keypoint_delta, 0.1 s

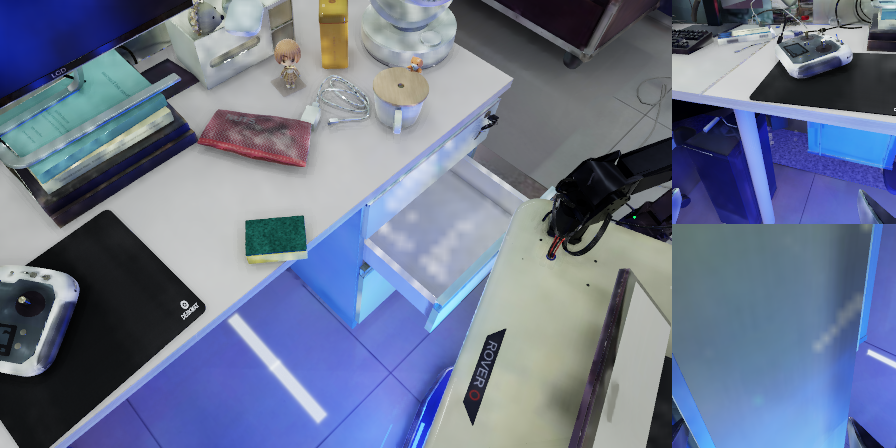R 442 965 567, -65 60 47, 36 78 -50, 72. L -98 603 16, -90 19 40, 42 8 90, 87. Camera 724, 0 85 53, 100 0 0

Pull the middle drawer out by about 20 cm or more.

R527509483501537476520514478 L500500500
